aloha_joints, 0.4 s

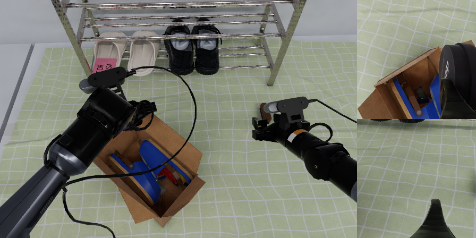R joints 15 81 -44 6 2 0, 388 -194 170, 78 21 -59, 21 -97 -8, 55. L joints -34 89 -86 22 68 -53, 355 163 246, 50 6 -86, 26 -96 8, 23. Camera 6 50 777, 54 -2 -84, -3 -100 0
[-0.598, 1.545, -1.500, 0.381, 1.191, -0.930, 0.23, 0.267, 1.414, -0.765, 0.104, 0.032, 0.001, 0.55]

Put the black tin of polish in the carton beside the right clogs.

[-0.598, 1.544, -1.500, 0.382, 1.191, -0.930, 0.00, 0.226, 1.617, -0.723, 0.051, -0.324, 0.062, 0.54]
